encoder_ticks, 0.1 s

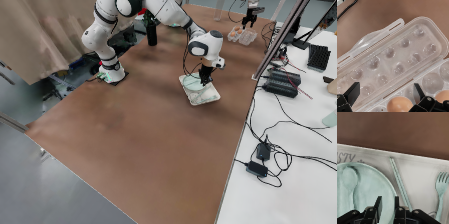R joints 16 39 0 -93 1 133 -39, 659 -323 62, -1 2 -100, 82 -58 -2, 24. L joints 16 45 -14 -85 3 138 43, 763 577 95, 19 -13 -97, -61 -79 -1, 88. Camera 821 -1098 778, -29 50 -82, 87 49 -2
2232,2496,2052,987,2061,3557,1602,24,2232,2554,1887,1081,2080,3620,2540,88

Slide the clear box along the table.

2275,2427,2050,876,2044,3596,1646,24,2255,2635,1833,1169,2059,3646,2647,88
